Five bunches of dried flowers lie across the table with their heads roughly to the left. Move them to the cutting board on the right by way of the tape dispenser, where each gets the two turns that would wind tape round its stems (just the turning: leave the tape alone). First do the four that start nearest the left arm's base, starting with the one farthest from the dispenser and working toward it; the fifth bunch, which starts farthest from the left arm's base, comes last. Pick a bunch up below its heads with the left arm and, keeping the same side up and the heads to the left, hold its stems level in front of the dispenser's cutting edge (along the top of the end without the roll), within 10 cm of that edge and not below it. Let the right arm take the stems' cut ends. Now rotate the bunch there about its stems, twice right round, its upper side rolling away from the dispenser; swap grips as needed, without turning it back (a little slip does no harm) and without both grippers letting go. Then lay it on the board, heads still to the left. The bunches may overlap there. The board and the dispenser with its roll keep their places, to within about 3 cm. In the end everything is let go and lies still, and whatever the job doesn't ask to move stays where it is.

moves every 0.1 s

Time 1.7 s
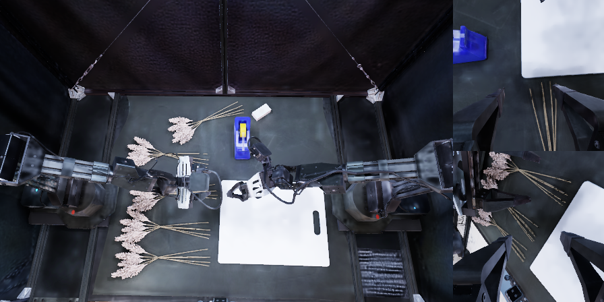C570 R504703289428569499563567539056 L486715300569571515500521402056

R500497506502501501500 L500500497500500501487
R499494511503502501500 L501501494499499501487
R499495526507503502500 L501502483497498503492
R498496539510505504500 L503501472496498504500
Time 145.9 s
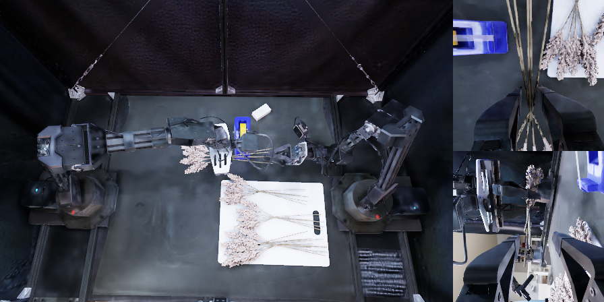C570 R529709320400497498497600509035 L500711318524597501504500400015

R496498500501499501491
R497497499502499501495
R497497499
R498498498502499501472
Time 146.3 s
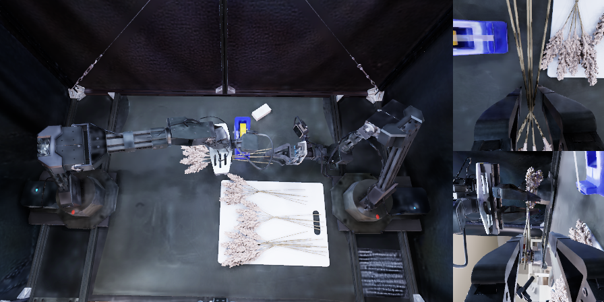C570 R529709320400497499497600508028 L500711318524597501504500400015

R498498497503498501472
R498498498502498501485
R498499498
R498499498
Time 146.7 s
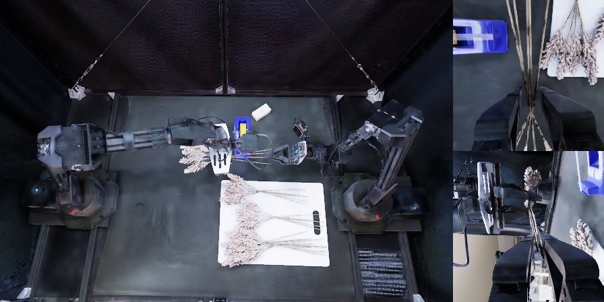C570 R529708320400497498497600509004 L499712318524597501504500400015

R499499498
R499498498503499501497 L501500500500500500540
R499499498 L501500500500499500540
R499500499510501500497 L501500500500500500532
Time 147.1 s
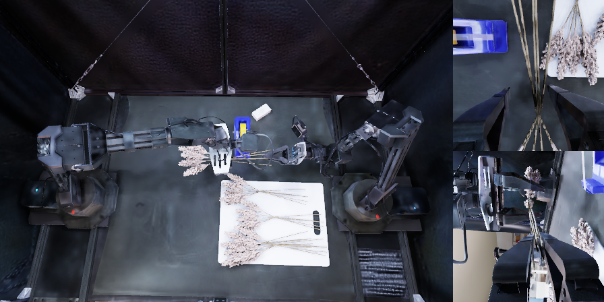C570 R528708319400496496496599513004 L499712318524597501504500400048

R501501502516502500497 L500500500500500500512
R502500503554504502497
R502500503559504502497
R502500504577505502497
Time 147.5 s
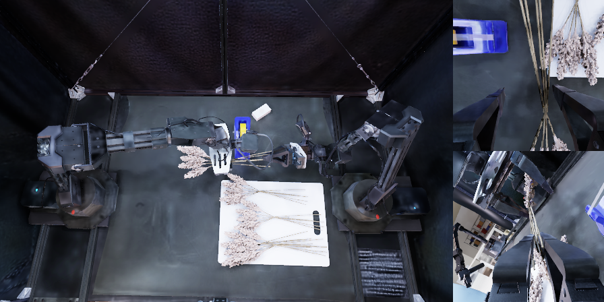C570 R528708318400496495494572570004 L499712318524597501504500400055

R502500505565505502497
R502499505578506503497
R502500506564505502497
R502499505577506503497
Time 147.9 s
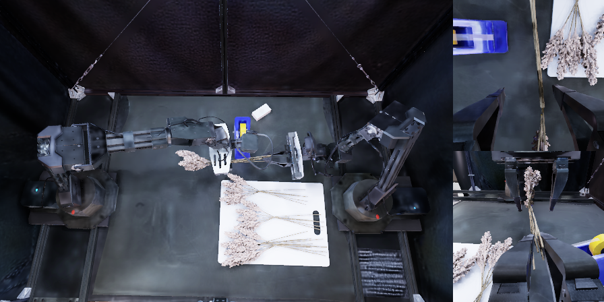C570 R528708318400496495496484599004 L499712318524597501504500400055

R502500506564505502497
R503500506576506502497 L501499500500500495500
R503500505564506502497 L501499500500500495500
R503500504575506503497 L500497500500500491500
